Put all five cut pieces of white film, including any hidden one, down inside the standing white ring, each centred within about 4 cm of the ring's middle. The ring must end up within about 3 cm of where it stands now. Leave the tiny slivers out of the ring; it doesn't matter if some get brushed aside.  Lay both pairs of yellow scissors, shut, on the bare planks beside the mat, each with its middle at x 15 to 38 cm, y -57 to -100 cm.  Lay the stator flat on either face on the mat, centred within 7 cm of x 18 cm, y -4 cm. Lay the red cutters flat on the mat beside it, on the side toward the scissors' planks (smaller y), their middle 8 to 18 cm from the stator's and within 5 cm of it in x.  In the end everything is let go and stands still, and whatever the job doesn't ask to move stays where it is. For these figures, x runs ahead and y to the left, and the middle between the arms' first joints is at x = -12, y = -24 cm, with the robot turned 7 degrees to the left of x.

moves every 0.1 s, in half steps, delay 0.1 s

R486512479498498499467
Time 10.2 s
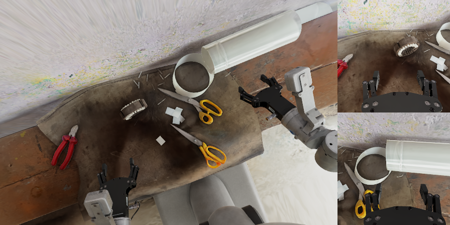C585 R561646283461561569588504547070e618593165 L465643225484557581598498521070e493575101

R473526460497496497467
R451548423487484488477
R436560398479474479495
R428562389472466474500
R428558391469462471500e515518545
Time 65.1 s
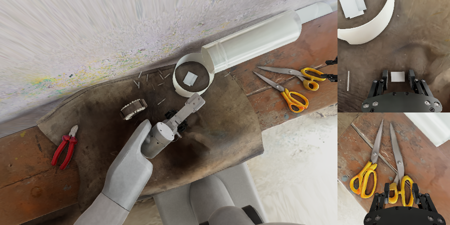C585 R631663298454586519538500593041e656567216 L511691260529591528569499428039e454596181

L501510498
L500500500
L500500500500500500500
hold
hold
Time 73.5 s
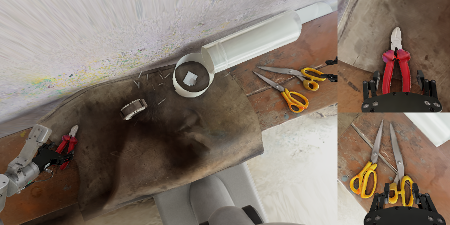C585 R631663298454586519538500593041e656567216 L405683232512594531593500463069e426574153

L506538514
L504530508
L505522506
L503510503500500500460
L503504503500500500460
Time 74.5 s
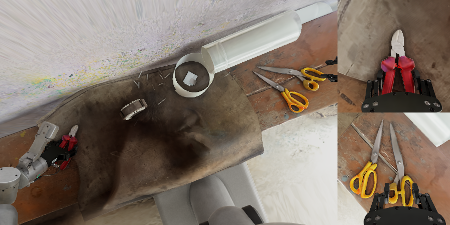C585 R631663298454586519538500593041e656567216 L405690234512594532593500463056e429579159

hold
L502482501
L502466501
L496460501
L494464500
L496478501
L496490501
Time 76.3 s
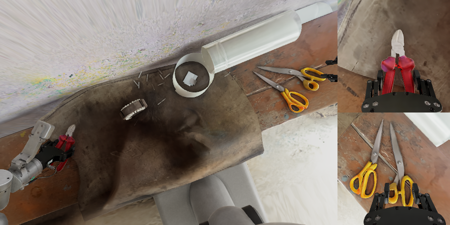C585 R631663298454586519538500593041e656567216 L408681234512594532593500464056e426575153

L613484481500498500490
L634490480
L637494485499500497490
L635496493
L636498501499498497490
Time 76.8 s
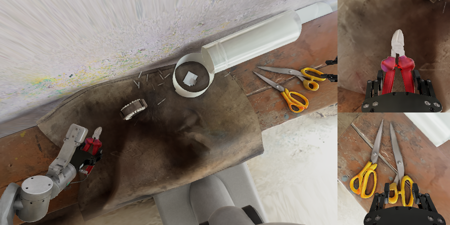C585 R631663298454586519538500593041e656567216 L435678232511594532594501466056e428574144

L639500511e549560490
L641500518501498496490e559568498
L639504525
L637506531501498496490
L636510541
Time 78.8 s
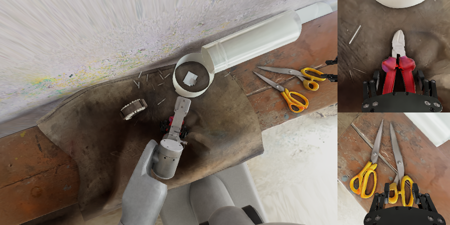C585 R631663298454586519538500593041e656567216 L506690252510594532596500471069e465604163

L503500499
L503500499
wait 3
L495474496500502500500
L490448493500504500500
L459416497504522499500
L433396500505538497500
L393400514506548500500
L378410526508554501500
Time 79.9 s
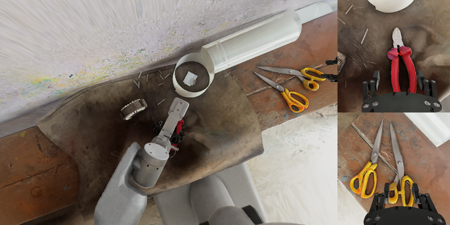C585 R631663298454586519538500593041e656567216 L500673250521593530588496452069e450596162

L358428537510554503500
L353438541510554503500
L356466544507544504500
L365486547505534504500
L416510534503520503500
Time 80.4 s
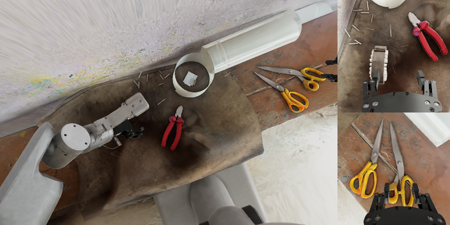C585 R631663298454586519538500593041e656567216 L470659257536591522555499417069e425572171

L456526526501506503500
L493520508
L495506503
hold
hold
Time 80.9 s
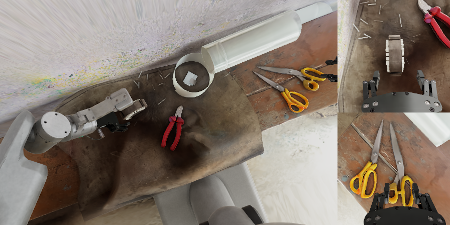C585 R631663298454586519538500593041e656567216 L461662261537591521550500413069e425571176

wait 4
L506516508
L512532514
L521544513
L522548511
L517538505
L513526504
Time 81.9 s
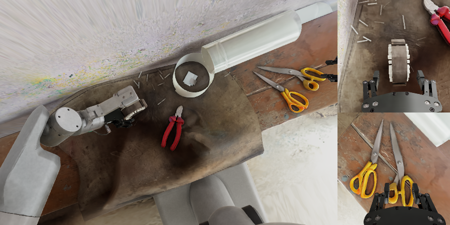C585 R631663298454586519538500593041e656567216 L464671264536591521550500413069e429575180

L506514502500500500460
L504506499500500500460
L501502498500500500460
L500502500500500500461
L500502500500500500462
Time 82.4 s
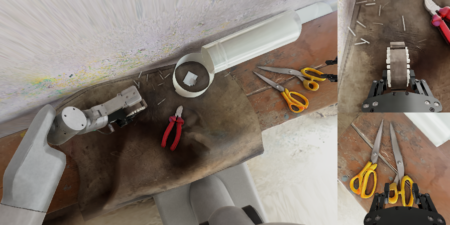C585 R631663298454586519538500593041e656567216 L465673265537591521550500413039e430576181

L500502500500500500462
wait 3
L500490500
L500478500
L502470501
L503464509
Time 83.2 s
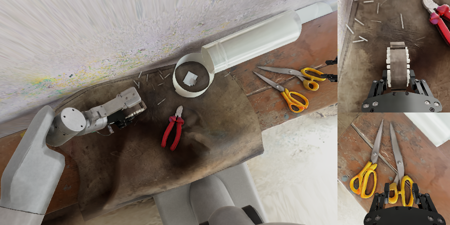C585 R631663298454586519538500593041e656567216 L465672263536591520550499413039e430575181

L505472512
L502482513
L505488510
L505488510
L505488510
L503488509
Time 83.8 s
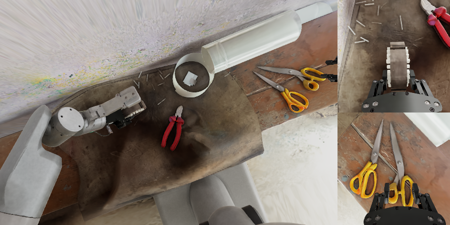C585 R631663298454586519538500593041e656567216 L465669263536591520550499413039e428574180

L501492509
L501496504
L501498503
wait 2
L504496493507502504490
L505492483516504509490
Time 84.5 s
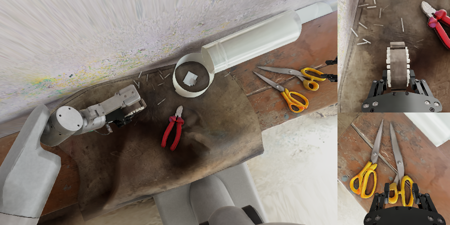C585 R631663298454586519538500593041e656567216 L465668264536591522550501413039e428574179

L508500461526508517490
L509510446536512524490
L515516440538514525490
L518520438538516525490
L518520445540516525490
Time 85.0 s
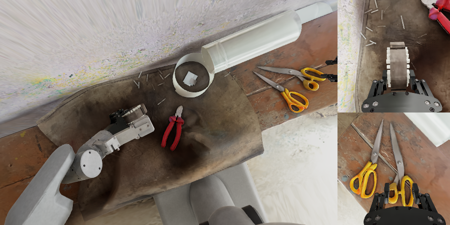C585 R631663298454586519538500593041e656567216 L467667258522585548539537416039e424572164

L518520445540516525490
L518522445541516523490
L517524447541514523490
L518530445540514525490
L518534445540514527490
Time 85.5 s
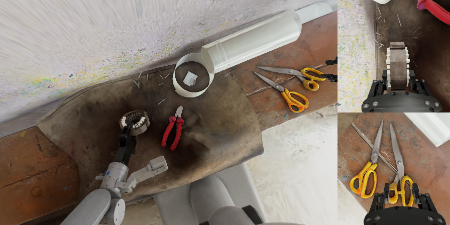C585 R631663298454586519538500593041e656567216 L469670248512563576515575436039e426574153

L518536451534512524490
L516536455529512520490
L515530467519508512490e535536484
L512528476510504507490e527528488
L506520487506502502490
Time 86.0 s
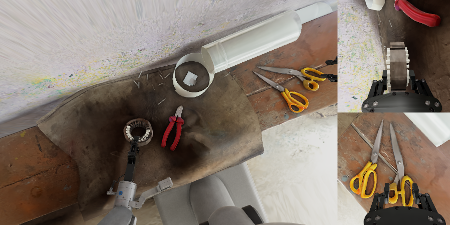C585 R631663298454586519538500593041e656567216 L472678239510544589496590456039e433583149

L506514494
L505506497502502501514
L505504497502502501510
L506504495501502503519
L504504495501502503512
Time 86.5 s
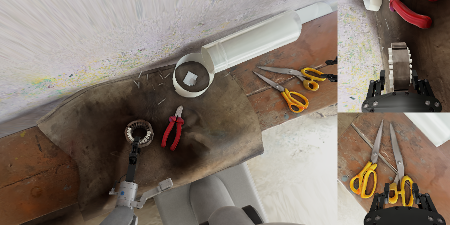C585 R631663298454586519538500593041e656567216 L472680238510543590496590458050e435585149

L504504495500502500517
L504506495500502500511
L502504494499500502507
L502502494
L502502494
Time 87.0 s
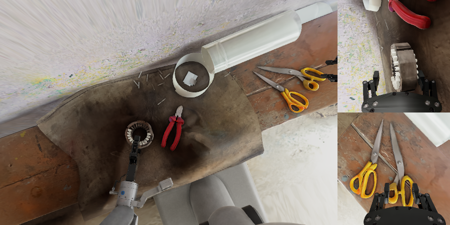C585 R631663298454586519538500593041e656567216 L472681238510543590496591458070e436586149

L502502494
L502502494
L501502496
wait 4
L501504496485500501500
L501506492467500504500
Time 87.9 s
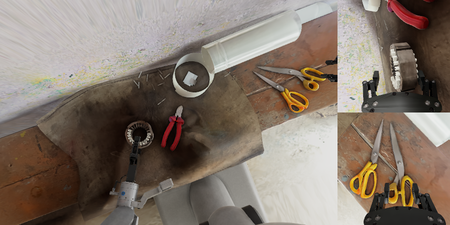C585 R631663298454586519538500593041e656567216 L473682237510545589495589455070e435585149

L498500487467500504500
L494500479472500504500
L493502468479500502500
L491498462485500501500
L491478449491500501500
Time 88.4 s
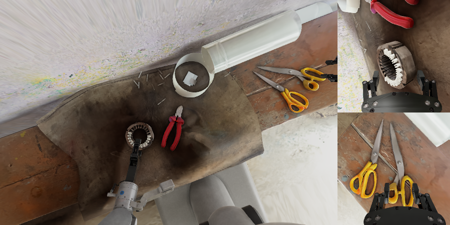C585 R631663298454586519538500593041e656567216 L472682232509565576492576436070e429577149

L492456447
L492430451
L494410458
L495426469
L495452477
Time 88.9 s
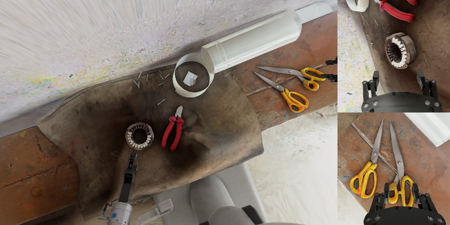C585 R631663298454586519538500593041e656567216 L471666223509566575492575435070e423565143

L496480486
L499498491
L500506494
L500504494
L499504496
L499504496
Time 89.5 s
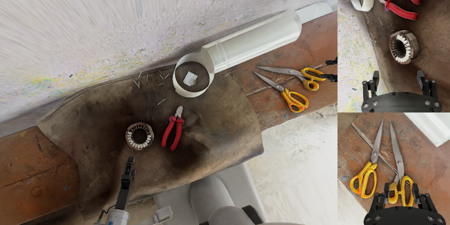C585 R631663298454586519538500593041e656567216 L471661221509566575492575435070e421559141

L499504496
hold
hold
hold
hold
